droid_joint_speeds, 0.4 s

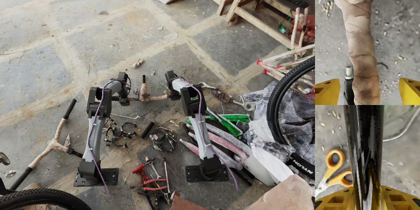R joints 14 156 116 -39 14 101, 527 -175 71, 25 -19 -95, -97 -5 -24, 22. L joints -10 156 115 -38 4 79, 518 164 62, 17 -10 -98, -99 -1 -17, 62. Camera -130 -30 1123, 49 -1 -87, -3 -100 -1

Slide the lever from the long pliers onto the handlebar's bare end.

[0.00, 0.00, 0.00, 0.00, 0.00, 0.00, 1.00, 0.00, 0.08, 0.05, 0.03, 0.00, 0.01, 0.33]
